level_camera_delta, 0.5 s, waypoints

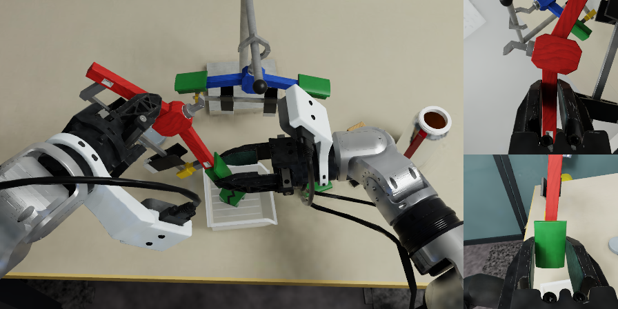R -9 508 243, -99 12 -6, -4 16 99, 27. L -83 396 261, 40 44 80, -60 79 -13, 14. Camera 670, 0 89 46, 100 0 0

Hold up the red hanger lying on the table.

R493477508501502500473 L500501500499501500486
